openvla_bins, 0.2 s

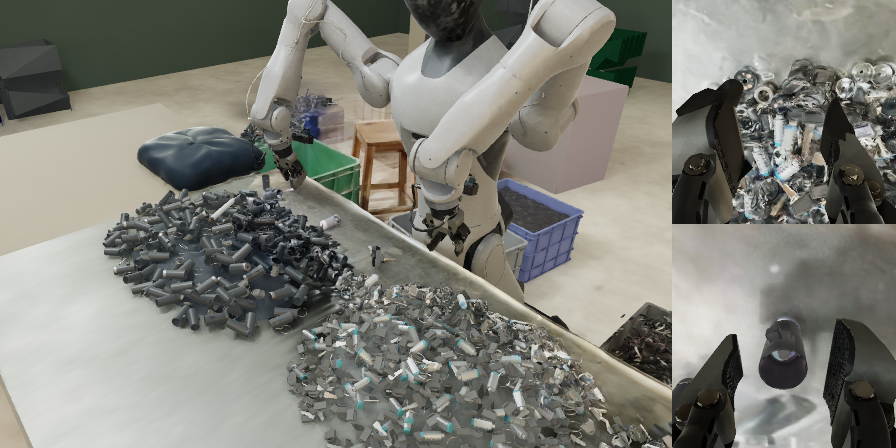R -134 -140 1706, 22 68 70, 79 30 -54, 50. L 248 51 1178, 21 68 70, 80 30 -52, 42. Camera 761, 0 -87 -49

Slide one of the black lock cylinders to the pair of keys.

128 128 128 128 128 127 107 132 128 125 128 128 128 90
